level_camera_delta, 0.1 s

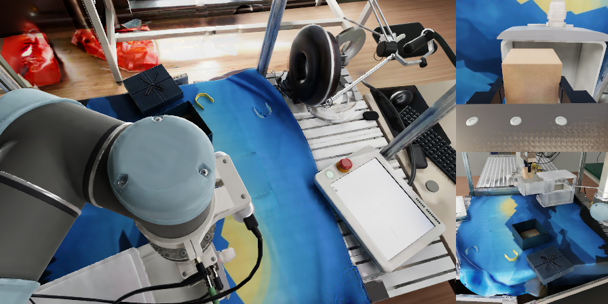R -35 554 87, 0 100 0, 43 0 -90, 56. Camera 815, 6 89 45, 100 -7 0

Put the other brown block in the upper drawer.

R503508465500502500488
